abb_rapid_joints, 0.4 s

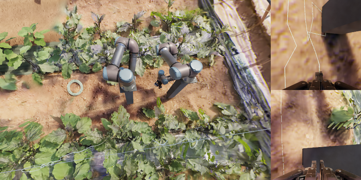R joints -109 15 116 -190 -111 -103, -120 -302 306, 57 17 -81, 82 -5 57, 9. L joints 277 28 101 -197 -88 276, -103 141 191, 38 -1 -92, 92 1 38, 1. Camera 475 -292 2102, -30 4 -95, 14 99 0
T_ROB_R: MoveAbsJ [-109.3,14.8,115.8,-189.9,-110.7,-103.0], vmax, fine, tool0;
T_ROB_R: g_MoveTo 9.3;
T_ROB_L: MoveAbsJ [276.6,28.0,101.2,-196.6,-87.5,276.5], vmax, fine, tool0;
T_ROB_L: g_MoveTo 0.9;

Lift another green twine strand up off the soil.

T_ROB_R: g_MoveTo 9.2;
T_ROB_L: MoveAbsJ [238.2,19.5,114.2,-190.5,-98.9,240.9], vmax, fine, tool0;
T_ROB_L: g_MoveTo 0.2;
